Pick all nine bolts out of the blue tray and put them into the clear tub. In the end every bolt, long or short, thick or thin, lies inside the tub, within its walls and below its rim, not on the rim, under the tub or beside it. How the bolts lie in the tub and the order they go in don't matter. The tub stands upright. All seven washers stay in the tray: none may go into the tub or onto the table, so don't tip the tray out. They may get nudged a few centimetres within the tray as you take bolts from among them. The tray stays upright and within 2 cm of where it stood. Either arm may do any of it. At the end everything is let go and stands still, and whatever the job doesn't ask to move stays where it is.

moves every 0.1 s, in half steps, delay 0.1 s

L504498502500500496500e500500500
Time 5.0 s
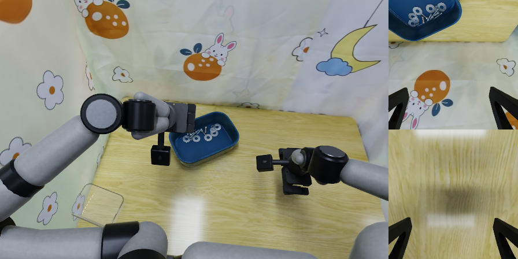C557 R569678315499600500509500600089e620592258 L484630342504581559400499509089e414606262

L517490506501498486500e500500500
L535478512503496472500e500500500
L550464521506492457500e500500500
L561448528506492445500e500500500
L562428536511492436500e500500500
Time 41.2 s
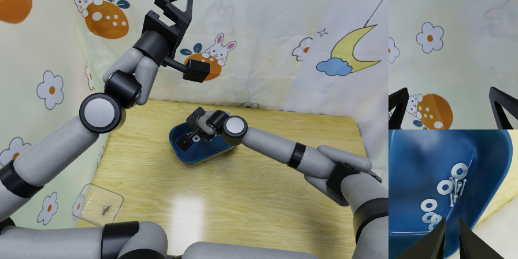C557 R505685365484593534430465563014e585627294 L494571364547492588468591525089e413606262

R521510526
R510518523
R511518525500504502500
R506516517
R499514512
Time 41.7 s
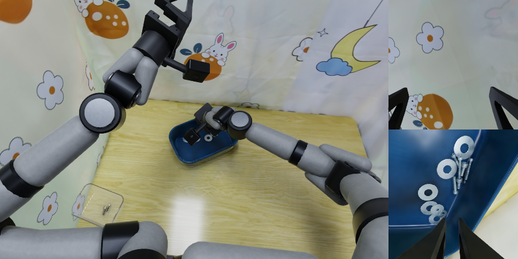C557 R511689371486593534432466565014e585627295 L494571364547492588468591525089e413606262

R497510512
R497510508
R497508506
R499506508
R499506508
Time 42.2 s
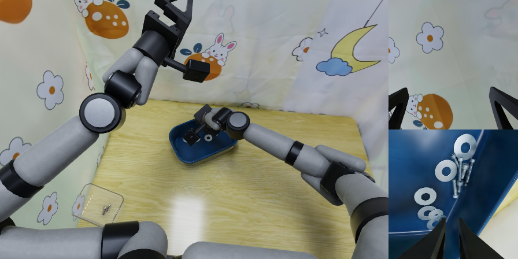C557 R510692373486593534432466565014e583628295 L494571364547492588468591525089e413606262

R499506508
R499506506
R498502504
R498498504
R500496504
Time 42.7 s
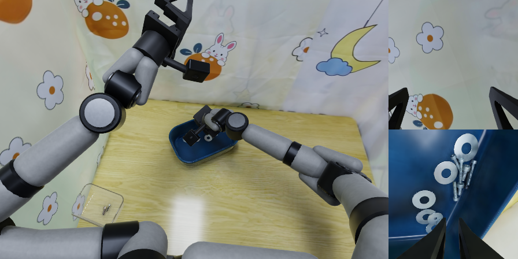C557 R510694373486593534432466565014e582629295 L494571364547492588468591525089e413606262

R500496504
R500496504
R500496504
R500498504
hold
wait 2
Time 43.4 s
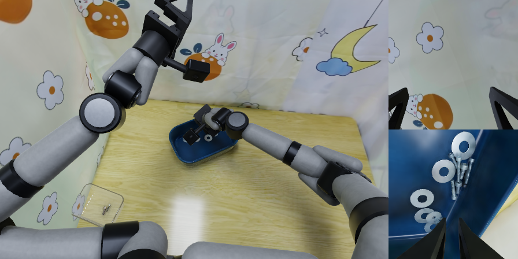C557 R510694374486593535433465565014e582629295 L494571364547492588468591525089e413606262

hold
R495524511
R490550521
R490550515
R489534507
R491516509
R493512509
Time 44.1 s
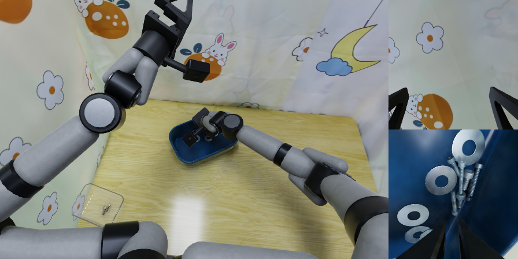C557 R509703377486593534433466565014e576632296 L494571364547492588468591525089e413606262

R498514500496500498500
R500512496489500495500
R500508496485500493500
R499506494483500492500
R499502494483500492500
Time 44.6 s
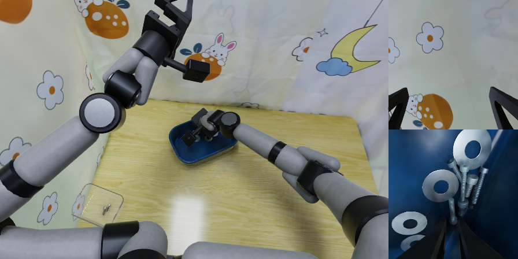C557 R508706378488595529432471567014e571632298 L494571364547492588468591525089e413606262

R501500492483500494500
R501502492487500495500
R502502496494502499500
R502502498498502498487
R502500498498500498487
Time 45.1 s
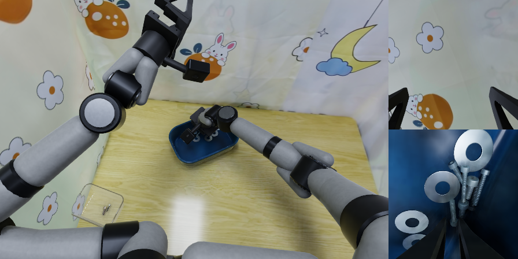C557 R508706377492597521431479569010e568630299 L494571364547492588468591525089e413606262

R502500498498500498494
R504500498498500498494
R504500498498502498494
R507498493
R511494491
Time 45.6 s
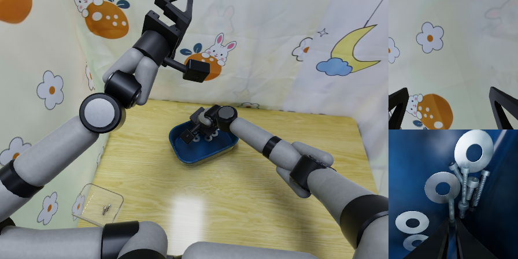C557 R508706377492598520431480569007e568630299 L494571364547492588468591525089e413606262

R513462487
R512430483
R508398485
R510388483
R511434489
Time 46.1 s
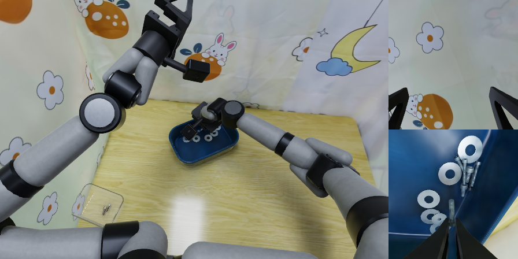C557 R510691373492598520431480570007e576626299 L494571364547492588468591525089e413606262

R510482497
R506508495
R506508495
R504506496
R502506496
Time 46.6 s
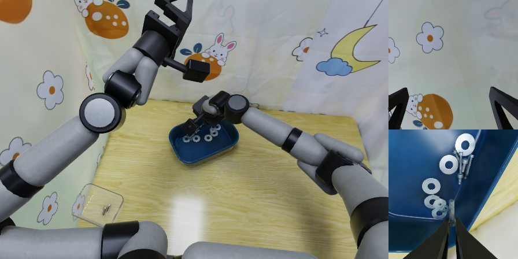C557 R511685373492597521431480569007e579623299 L494571364547492588468591525089e413606262

R500504496
hold
hold
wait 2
R480502480500496502494
R460502462500492504494
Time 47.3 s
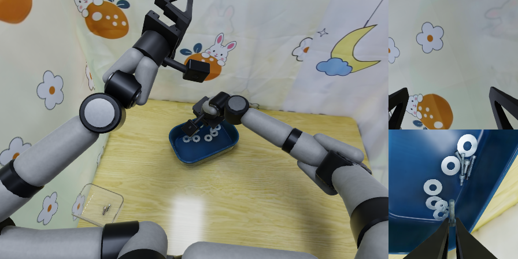C557 R511686372493598520431480570007e579623299 L494571364547492588468591525089e413606262

R445502451500490504494
R443498456500490504494
R443494456502490504494
R443496456502490504494
R443496456502490504494
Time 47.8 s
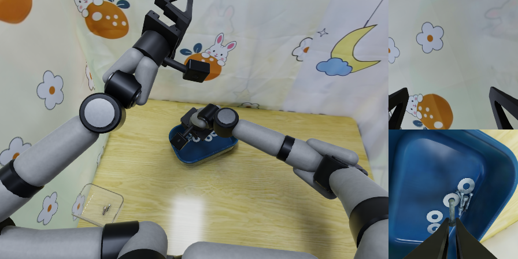C557 R499687360489598519427479565007e578626298 L494571364547492588468591525089e413606262

R443496458502492502494
R443496456502490502494
R441496454502490504494
R443496456502490504494e478498504
R443496456500490504494e475496507
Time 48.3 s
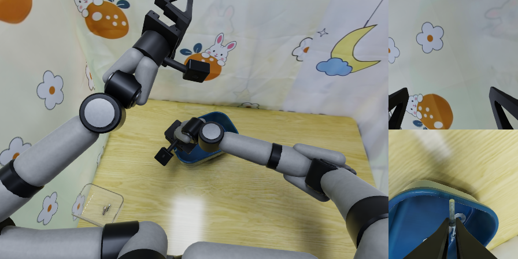C557 R486688348486597518422478559007e574628298 L494571364547492588468591525089e413606262

R441492458503490506494
R440488462505492506494
R439492458503490506494
R437492456503490506494
R441494458503492506494
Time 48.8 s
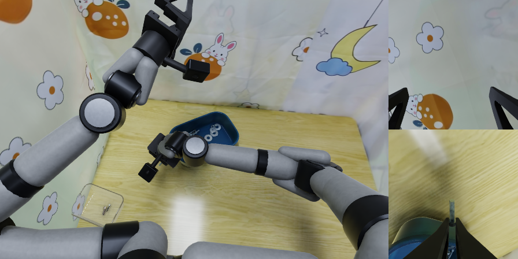C557 R473688336482597516419477553007e568629298 L494571364547492588468591525089e413606262

R441496456503490506494
R441494458503490506494
R441496458502492504494
R439496458502492504494
R439494458503490506494
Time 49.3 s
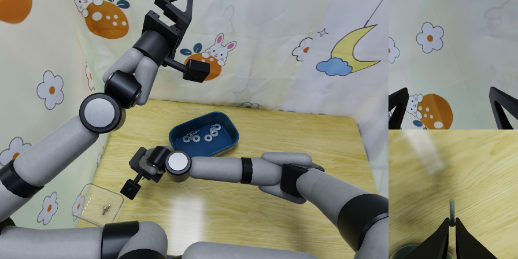C557 R460688324478597514416474547007e559631298 L494571364547492588468591525089e413606262

R441494458503492506494
R443496458502492504494
R441496456503490506494
R439494458503492506494
R440494460505492506494e453496495
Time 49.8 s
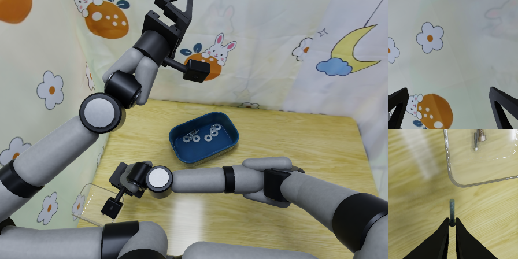C557 R448689312476596512413473541007e549633296 L494571364547492588468591525089e413606262

R437494458505492506494e453494493
R437500458503490508494
R438508460501492508494
R461506476501494506494
R466512485500494504494
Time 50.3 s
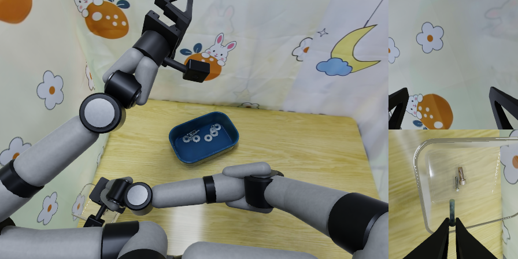C557 R435691302473595512411470535007e539634294 L494571364547492588468591525089e413606262

R465520492500494504494
R467526487500494504494
R477512490
R482508498
R482512502
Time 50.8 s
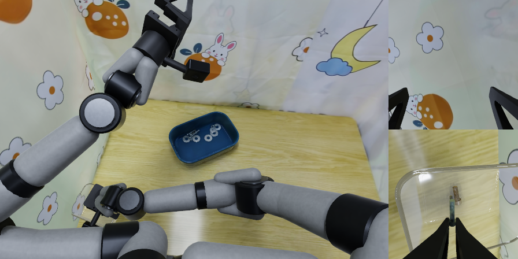C557 R430696300472595510410470533007e534636291 L494571364547492588468591525089e413606262

R486516501e490518485
R488510501e494520485
R488506501
R492508505
R492504505
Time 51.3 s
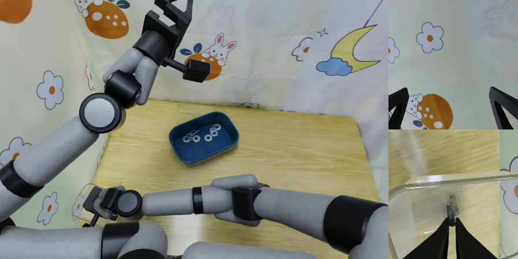C557 R428701300471595510410469532007e532639288 L494571364547492588468591525089e413606262

R488502503
R488502505
R490502505
R492498503504498504514e499512492
R492496503504498504512e501512492
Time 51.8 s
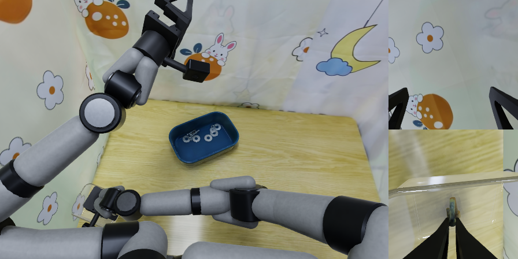C557 R427702300471595510411469533008e531639287 L494571364547492588468591525089e413606262

R496498500500500502510
R498496504
R496494504
R496496502
R498496502
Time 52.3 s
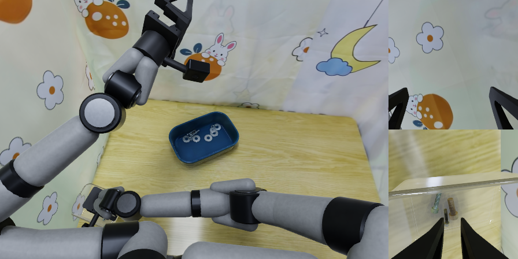C557 R427702300470595511411468533018e531641286 L494571364547492588468591525089e413606262

hold
hold
hold
hold
R512472501
R524442500
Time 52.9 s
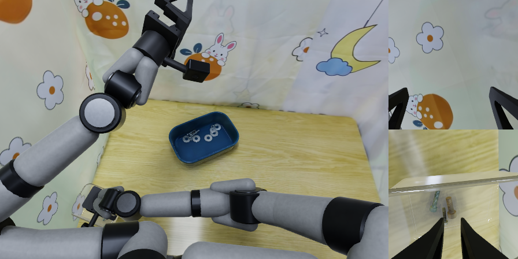C557 R427702301470595511411468532018e531640286 L494571364547492588468591525089e413606262

R538438516502506500493
R549454527500512498493
R563482542500514496500
R563496550500514496500
R564502552500514496500
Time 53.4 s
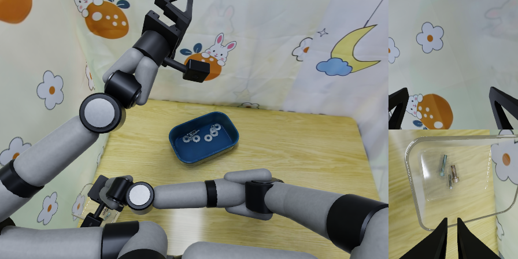C557 R436689305470594513413467537011e541638292 L494571364547492588468591525089e413606262

R562500550500514496500
R560500550500514496500
R560502552500514496500
R560502552500514498500
R560500550500514498500
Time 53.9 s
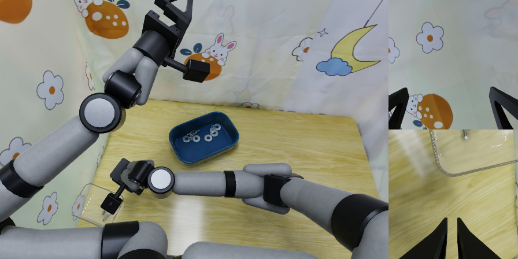C557 R450688318473595517417469545011e552637295 L494571364547492588468591525089e413606262

R560500550500514498500e541480512
R560498550500514498500e539478512
R558496554502514498500
R556496554502516500500
R556498551500514500500
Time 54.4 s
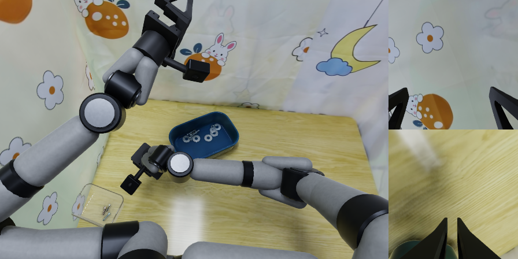C557 R464687330477595520421470554011e562634297 L494571364547492588468591525089e413606262

R556496553500514500500
R556496553502514500500
R553496549502512500500
R553496549500512500500
R556494553500512500500
